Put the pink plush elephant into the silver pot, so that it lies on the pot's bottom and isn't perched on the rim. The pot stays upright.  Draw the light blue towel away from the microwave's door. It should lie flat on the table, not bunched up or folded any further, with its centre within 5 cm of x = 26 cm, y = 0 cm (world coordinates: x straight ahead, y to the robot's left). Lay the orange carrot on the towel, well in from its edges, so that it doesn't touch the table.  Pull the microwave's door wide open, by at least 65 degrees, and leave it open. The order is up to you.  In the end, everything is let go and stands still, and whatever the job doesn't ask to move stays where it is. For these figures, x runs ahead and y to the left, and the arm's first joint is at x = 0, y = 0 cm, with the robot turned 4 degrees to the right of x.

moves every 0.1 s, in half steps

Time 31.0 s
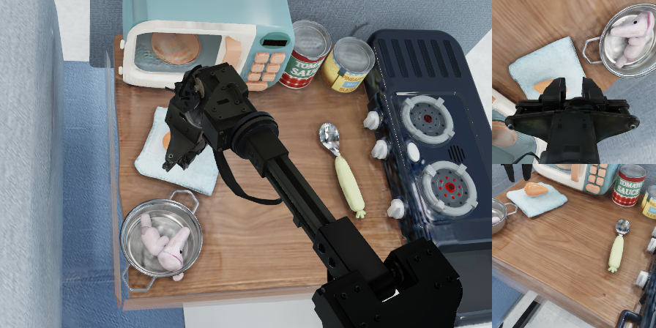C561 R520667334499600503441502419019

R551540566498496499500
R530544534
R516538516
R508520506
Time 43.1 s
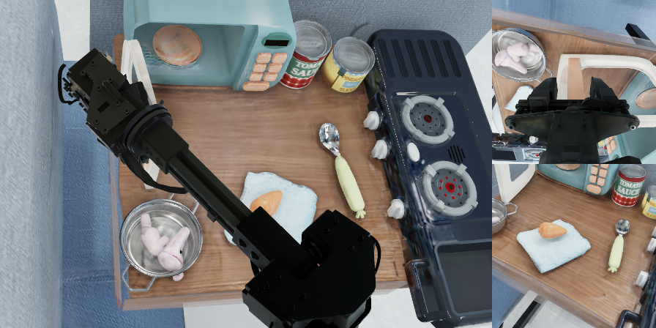C561 R502659331529595512466499594040

R491472499
R488438496496500512500
R486416495492498524500
R491428499492498524500
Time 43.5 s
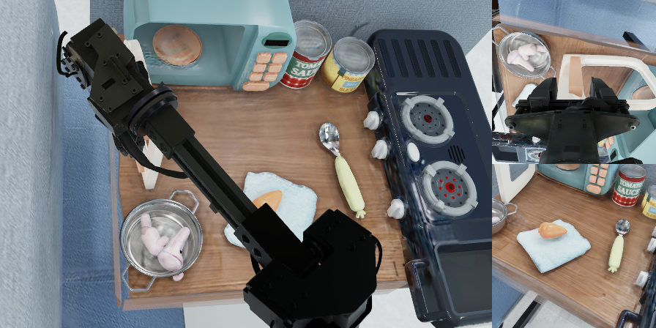C561 R499649330521598507467500594040

R500446503496500519500
R504472501497500510500
R503488500
R500496497
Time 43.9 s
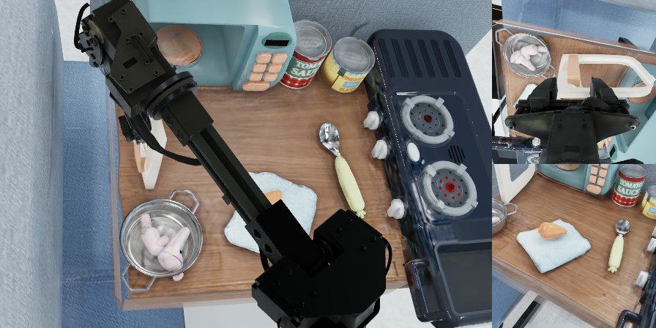C561 R500644331514599506468499595040

R500498497
R500498497
R500496497
R500498497
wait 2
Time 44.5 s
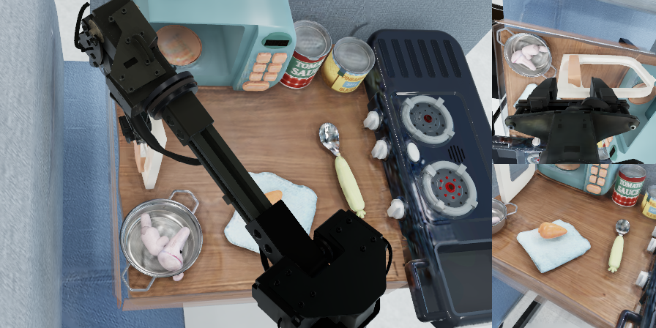C561 R500644330514599505467500594040

hold
hold
hold
hold
